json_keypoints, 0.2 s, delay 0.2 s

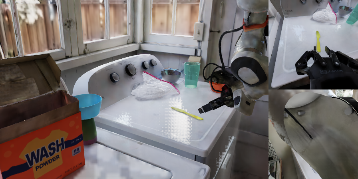R 413 -414 55, 76 -14 -64, -19 -98 0, 43. Camera 92 458 462, 58 -74 -34, -78 -62 0
{"arm": {"points": [321.8, -396.6, 131.4, 418.7, -382.7, 55.0, 406.7, -445.0, 54.7]}}

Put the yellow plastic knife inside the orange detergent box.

{"arm": {"points": [336.3, -401.4, 113.6, 432.6, -387.0, 36.5, 420.5, -449.7, 36.2]}}
